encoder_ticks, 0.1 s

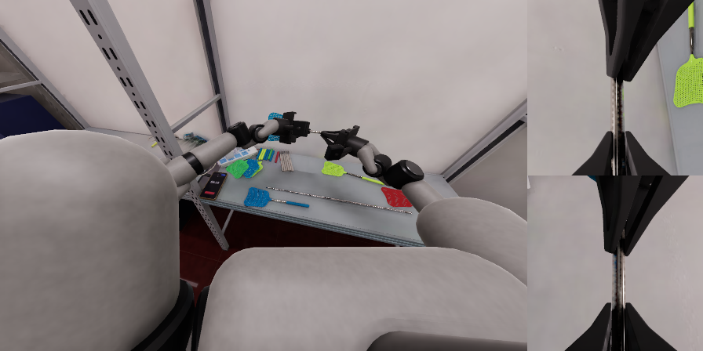R joints 13 54 14 -138 -27 -16 -20, 535 -152 255, 78 63 -6, 9 -2 100, 8. L joints -39 33 -41 -103 -12 -18 -33, 555 -94 256, 27 -92 -29, -49 13 -87, 8. Torso joints 508. Base. Camera 64 62 530, 70 1 -72, 0 -100 -1
2199,2663,2213,478,1736,1867,1826,8,1606,2419,1587,879,1912,1843,1667,8,508,0,0,2048

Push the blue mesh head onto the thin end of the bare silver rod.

2201,2664,2215,474,1740,1867,1823,0,1606,2416,1588,882,1913,1835,1667,0,508,0,0,2048
